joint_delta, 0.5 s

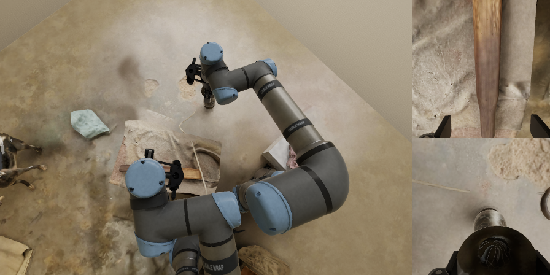R joints 68 -84 105 -111 -90 -57, 523 -244 187, 0 0 -100, 58 -82 0, 78. L joints 58 -113 104 -86 -74 106, 400 169 378, 21 19 -96, -67 74 -1, 87. Camera 266 14 1059, 12 -11 -99, -68 -74 0

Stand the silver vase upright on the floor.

R501500502497500501459 L500502485513500500501
